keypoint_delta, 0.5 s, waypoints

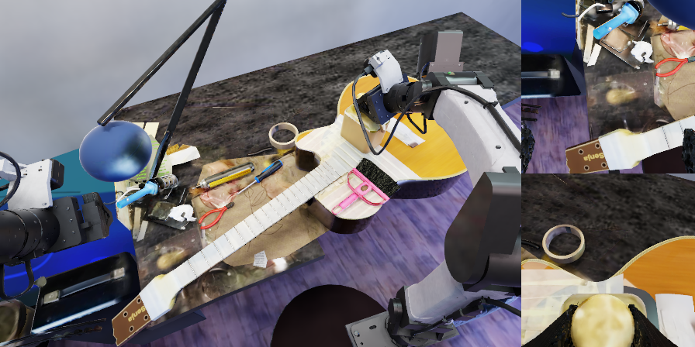R 190 484 505, -45 62 64, 80 -3 59, 32. L -336 403 186, -11 88 46, 96 -2 28, 94. Camera 717, -8 83 55, 100 10 0

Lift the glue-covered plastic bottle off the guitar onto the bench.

R493474511527499520476501481
